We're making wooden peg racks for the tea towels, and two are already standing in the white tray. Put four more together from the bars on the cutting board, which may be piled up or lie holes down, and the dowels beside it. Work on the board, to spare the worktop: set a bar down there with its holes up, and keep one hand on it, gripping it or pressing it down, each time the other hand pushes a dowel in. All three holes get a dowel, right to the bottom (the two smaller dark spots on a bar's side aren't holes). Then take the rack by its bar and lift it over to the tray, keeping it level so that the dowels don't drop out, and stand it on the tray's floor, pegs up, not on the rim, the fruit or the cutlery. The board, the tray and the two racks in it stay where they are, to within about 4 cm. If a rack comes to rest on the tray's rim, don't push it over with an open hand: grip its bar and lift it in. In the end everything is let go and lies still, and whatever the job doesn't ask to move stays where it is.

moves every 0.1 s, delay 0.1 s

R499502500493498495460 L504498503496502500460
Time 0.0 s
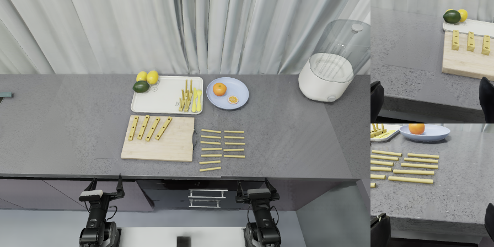C556 R563725330499530595600492503098 L418721334497524597600493505098

R498505500486495489460 L507497505493504501460
R495501505478491483460 L515493514487508502460
R493489511474487478460 L522483522484512502470
R491483517472481474473 L530475534483515503483
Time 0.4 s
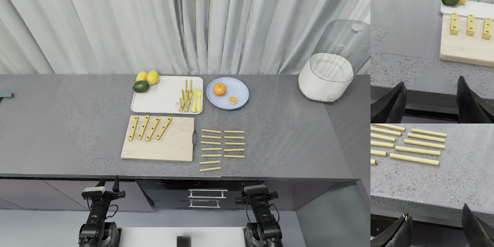C556 R562730330497549587598485512043 L420725335502538592600495500044

R490484521470477472490 L535473542484516503495
R487485524471471472500 L543474551487517503500
R485487526471469475500 L549476557489518503500
R483488527472465476500 L555479563492518503500
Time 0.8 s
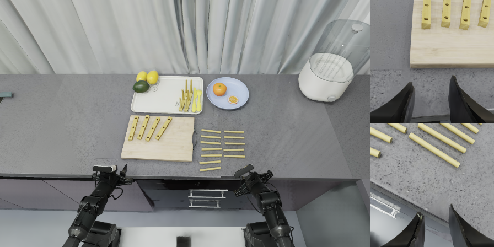C556 R559726337496578563583467545024 L431722347515559579599498483034

R483490527472463478500 L558481567495518503500
R483493526472461481500 L560485569497517502500
R483495525472460483500 L561486569500515501500
R482496525474460487500 L552486558502512500500
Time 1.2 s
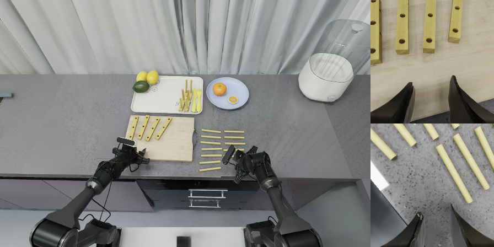C556 R553726350498596528543475587024 L452724370527571565593500462034

R482496526475461490500 L543485546503508499500
R485496522481471494500 L527480528505505498500
R488494518487480497500 L516475515506503497500
R493490504492489499500 L509472507506502497500
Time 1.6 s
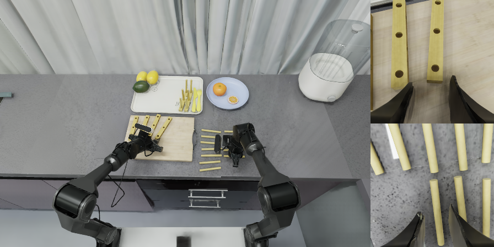C556 R547729363500600509512491599024 L461728380529574561590500456034

R497486494495494499500 L508469505506501496500
R500483487497497500500 L507468505506501496500
R501482486497498500500 L507470504506501496500
R502482486497498500500 L505474501505501496500
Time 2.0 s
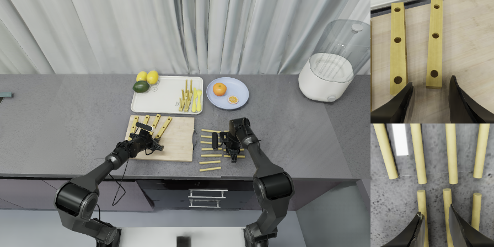C556 R546730366500600506506494600024 L462726382530573562590501456034

R501482486498498500500 L504482500503501498500
R501484487 L502491499
R501488490 L501497499
R501494493 L499499500
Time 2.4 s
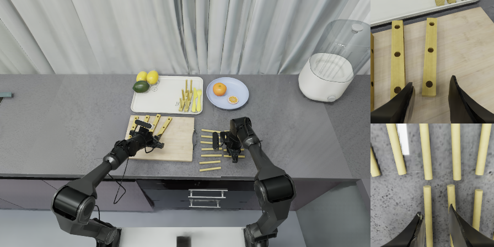C556 R546727364500600505505495600024 L463721382533570564589500455034

R501498496
hold
hold
hold
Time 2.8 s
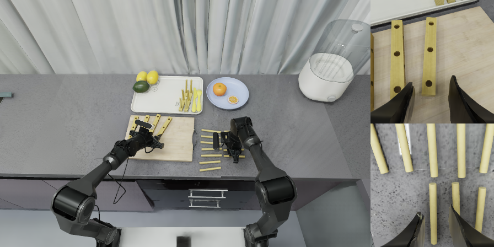C556 R546726363500600504504496600024 L463721382532570564589500455034

hold
R499506503 L504502503502501498500
R498512506502501500500 L508504506504502496500
R499522504500501500500 L507515506502502498500
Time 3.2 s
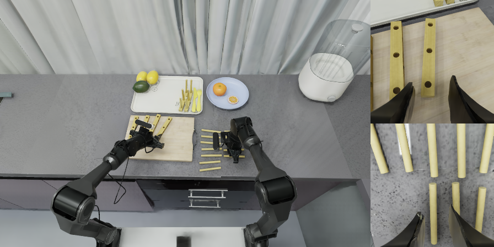C556 R546726363500600504504496600024 L464720382534569564589499454034

R500531502498501499500 L503529504498501500500
R500530499497501499500 L499533501496500501500
R501525498497501499500 L498530499496500502500
R501516499 L497522498496500501500
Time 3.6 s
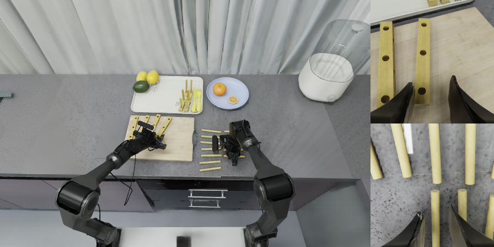C556 R546733362500600502504498600024 L466725384537567565587499452034

R501511499 L497520496495499501500
R501508499 L498520494495500501500
R501507500 L499520493494500501500
R500505501499501499476 L499519492494501501466
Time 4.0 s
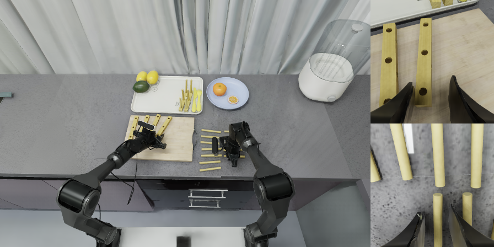C556 R546735362500600502504498600024 L466725385536566566588500453034

R500504501499501499476 L499518492494501500466
R500503501499501500491 L501517491494501500482
R500502501500501500493 L502516490494502500500
R501499499499501499493 L502516490494502500500
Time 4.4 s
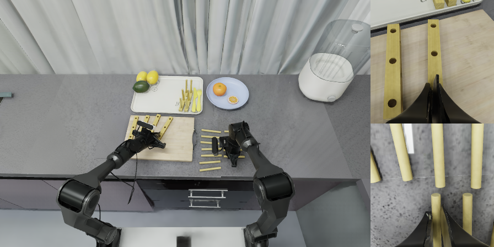C556 R546735362500600502504498600008 L465725386535565567589500454000

R501497496497501499493 L502516490494502501500
R501484501502503500493 L502516489493502501500
R500473507506506500493 L502516488492502501500
R488462519520512503493 L500508485492503502500
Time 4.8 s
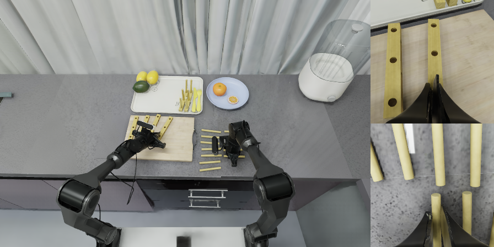C556 R546733362500600502506498600008 L465725386535566567589500454000

R477456528531517506493 L499499482492504503500
R462453528538519513493 L499496469490512505500
R451452527542518520493 L498493461491519507500
R444453522539516528493 L500491456493528504500
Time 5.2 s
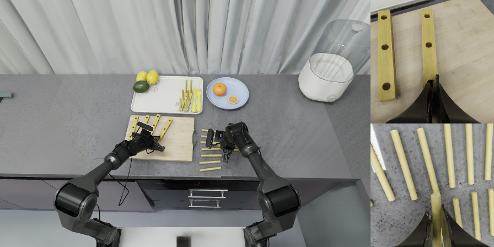C556 R537719367495595532523470593008 L464725379537573558585499447000

R439451521537514534493 L503492454495533499500
R436450521532511540493 L510491469499535491500
R434448520529509545493 L516489483502535485500
R432448518523505549493 L512496503504525485500
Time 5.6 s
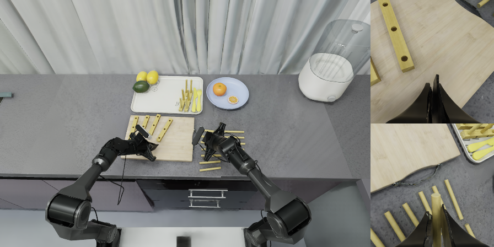C556 R518709371475573563551454573008 L463721368554574540562498421000

R430448516518501552493 L508505515503517486500
R429451514512496553493 L507513511499508490500
R429455512508492553493 L510516501496506491500
R431460510502488554493 L510513495496504494500
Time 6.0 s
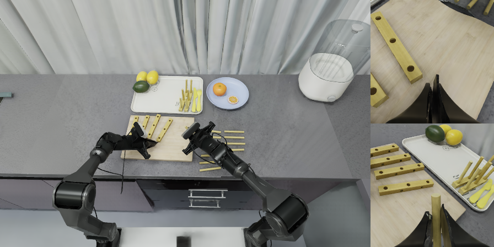C556 R498699376450545574573476564008 L462724373564568535549499413000

R430460506498483554493 L507512495496502495500
R434464505497480549493 L501509498497499498500
R441464506497480545493 L497508502498498500500
R456474505500485534493 L498505502498498500500
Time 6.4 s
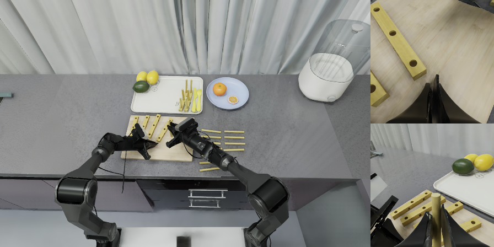C556 R477699381428521566569517570008 L461728375562570536549502413000

R469482504502489524493 L499504500498499499500
R479488498505493516493 L503502497497500498500
R483488494505495513493 L504502496497500497500
R487482492506496512493 L505502495496501496500
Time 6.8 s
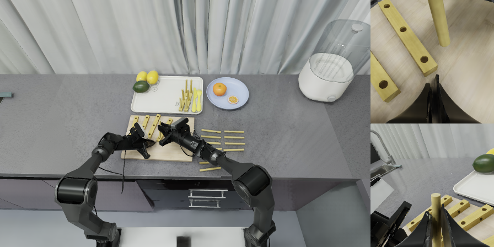C556 R468705384421514560561532573008 L459729376559571539550506414000

R490478491506496511493 L505502494496501496500
R493472493507496511493 L506502494496501496500
R496468494508496511493 L507502493496501496500
R497466494508497511493 L506502494496501496500
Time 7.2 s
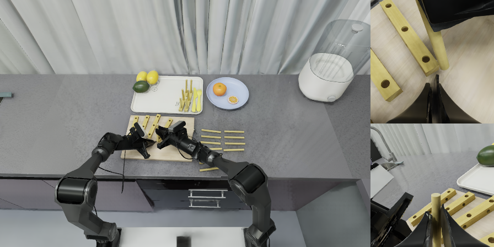C556 R465710383420514558560533573008 L459729377558571539550506414000

R497465495508497511493 L505501494496501496500
R497466495508497511493 L505501494497501497500
R497465495507497511493 L505501495498501498500
R497468495507497510493 L503501497
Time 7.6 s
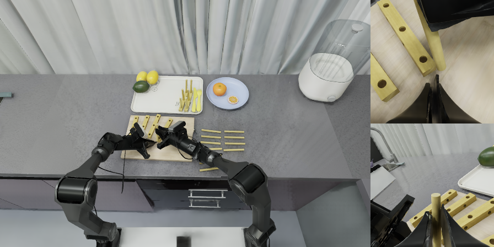C556 R465709382420513558559533574008 L460729376560571538550503414000

R498473496506498508493 L502501498
R499478497505498506493 L502501498
R499485498503499504493 L502501498
R500493499 L501501499
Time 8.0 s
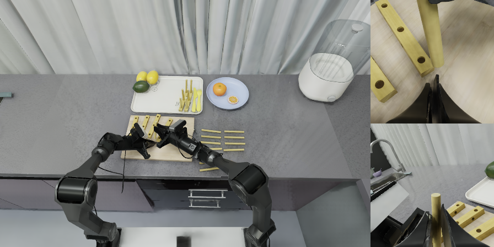C556 R464702382418504557555533577008 L460729376561570537550502414000

hold
hold
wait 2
R514505508501509491493 L500499497499501500540
R529508515503519483493 L499498494498501500540
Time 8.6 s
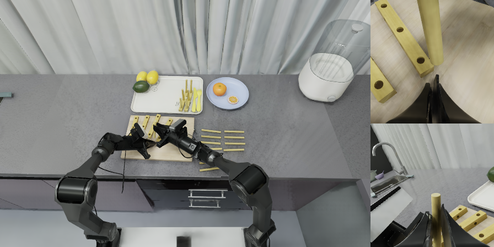C556 R465701382418503557555533577008 L460729375561570537550502413006

R544506507503522474493 L495492495498500500528
R552504494500521469493 L489487498500499501508
R552502482497513469493 L486483500
R550501476494506471493 L486480502504498501500
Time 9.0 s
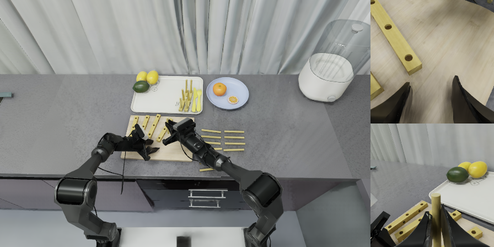C556 R480698383437518575577514562008 L461729372563571532548497412039

R546505474492498474493 L489480506505498501500
R544510478491495476493 L492481508506498501500
R530514485492494483493 L494485508505498501500
R529518486493490487493 L492488510504496502500
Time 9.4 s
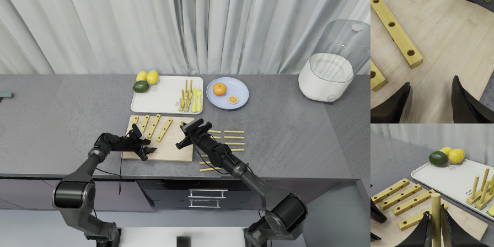C556 R495693375444536575580498560008 L459726371562572532549497413039

R533518484492486490493 L489490511503494502500
R540520484494484493493 L484488518503485506500
R541521485495483498493 L481486524503477510500
R542527490496489501493 L488476528507470508500
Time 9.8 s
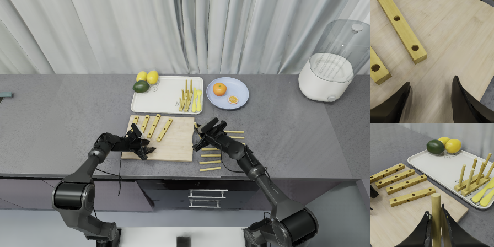C556 R511692372442542570574493566008 L457727372557575534555496417039

R542530494495495504493 L497465531512468506500
R527527494493497505493 L504461532517468500500
R510523494492496505493 L507461532520469495500
R494517491492493505493 L510469528519473490500
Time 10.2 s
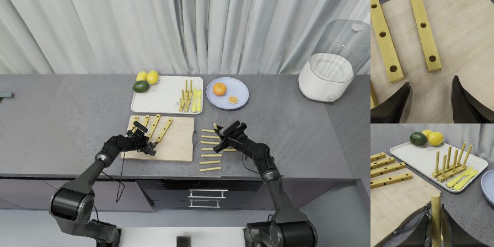C556 R529696374446541573577490563008 L459723375539577550578502437039

R486515490492491505493 L512476524518478487500
R484514490492490506493 L510482519516486490500
R483515489492490506493 L508484516515492494500
R483515489492490506493 L503481517514496497500
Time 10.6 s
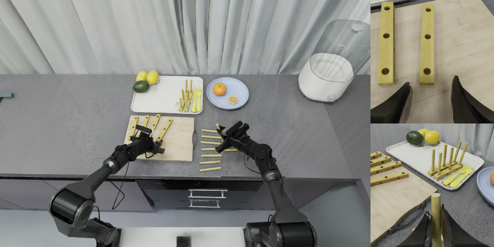C556 R531697374447541574578490562008 L464725376534572561589496456039

R483515490491490506493 L500477519514498499500
R484513491492491505493 L499475521514499500500
R487510492494493504493 L499474521515500500500
R491505493496495503493 L500474521515500500500
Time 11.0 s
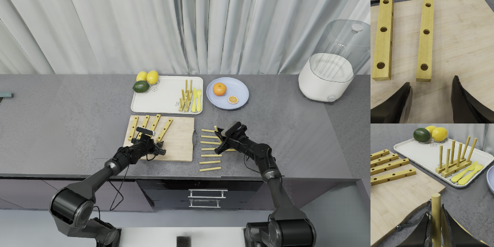C556 R528700372442543569575495566008 L465726375533572561590495458039

R493502495498496502493 L500474521515500500500
R496500497 L500476519513500500500
R498500499 L500479516511500499500
L500484512508499498500
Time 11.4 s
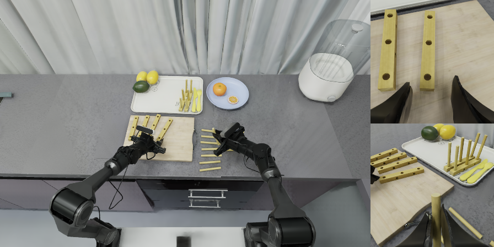C556 R526701371438543566573499569008 L465723378533568566590499457039

L499490507505499498500
L499494504
L499496502
L499497501
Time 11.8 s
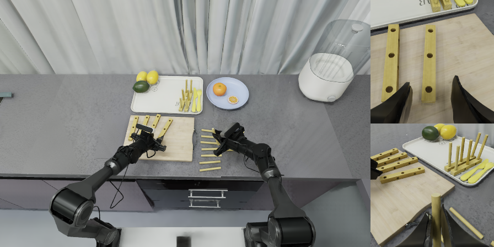C556 R526701371438543566573499569008 L465720380533564569590500457039

hold
hold
hold
hold
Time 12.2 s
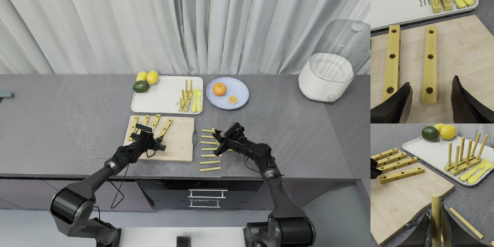C556 R526701371438543566573499569008 L465720380533564569590500457039

L501505501499500501500
L501511502497500501500
L501520503495500502500
L501529504493500503500
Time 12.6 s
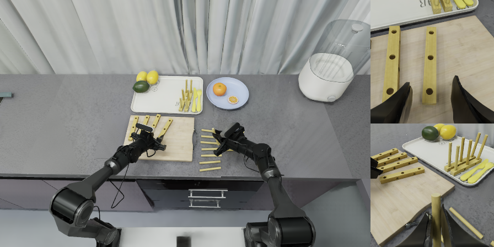C556 R526701371438543566573499569008 L465721381533564569590499457039

L501527503493500503500
L500522502494500503500
L500515501496500502500
L500511499497500502500
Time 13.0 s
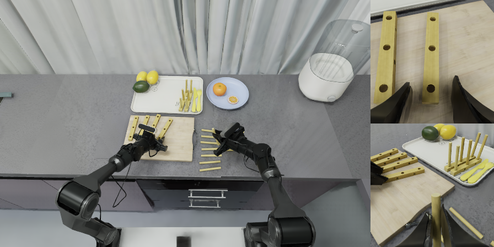C556 R526701371438543566573499569008 L466727382532569566590499457039

L500509498497500501500
L499507498
L499506498498500501461
L500505498498500501461
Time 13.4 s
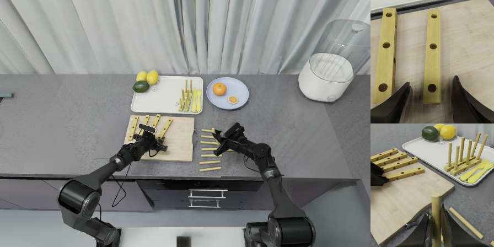C556 R526701371438543566573499569008 L465728382531569565591500458031

L500504498498500501476
L499503498499500501483
L499503498499501501483
L499503498499500500483
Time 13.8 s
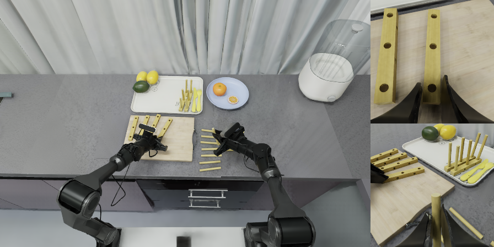C556 R526701371438543566573499569008 L465728383531569565591500458017

R501501500499501499493 L500503498
R502501501 L500503498
R503505505496506497493 L499499497
R505508509494511494493 L499494497501500500490
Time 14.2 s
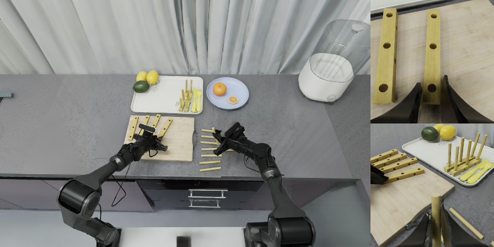C556 R526700371439543566573500568008 L465728382531569565591500458017

R490495515497514493493 L498487495503501499490
R475481519502514494493 L498481494504501499490
R459468520510513500493 L498483490502505502490
R452461520515512506493 L498489486499508504490
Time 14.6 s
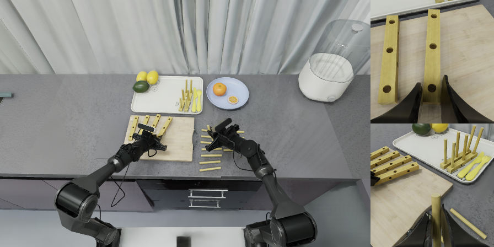C556 R519699374447550569580500560008 L465724382532567567590500457017

R447460517519508513493 L500495483495513506490
R443457515521505518493 L502497484494515507490
R455461514521503517493 L505496485493518505490
R464465509519499517493 L505496489495513502490
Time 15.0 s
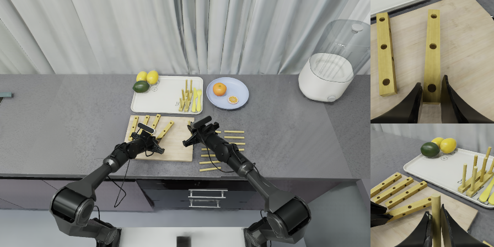C556 R499694377446539575583507556008 L465723377536572559583504445017

R457464505519493520493 L506496488495515501490
R443465499517484526493 L506497487495517498490
R431466493516476530493 L509496485495522497490
R435472492512473529493 L511496484495523494490
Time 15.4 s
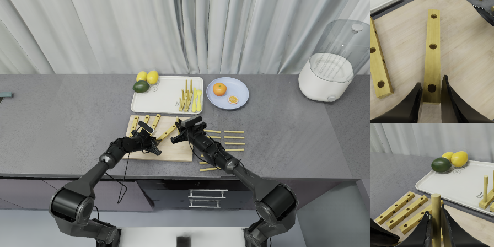C556 R486696382439526575580520557008 L465721375543575550573504432017

R442477493509472526493 L513496483495524491490
R457483492510478519493 L512496484496523488490
R470486491511485514493 L511495485498522486490
R479485486512489510493 L508501489498516487490
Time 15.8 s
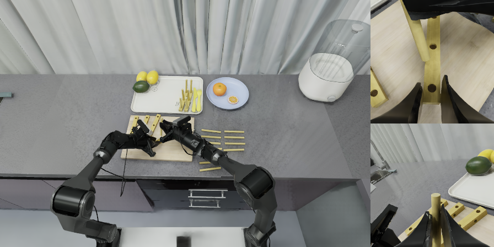C556 R470703385424514563564536568008 L464720373557573539556500417017

R483482483512491509493 L506506493497511488490
R485474481512492508493 L508512492495507490490
R487472480511492507493 L511515489494505491490
R489468479512492508493 L510515489494503493490
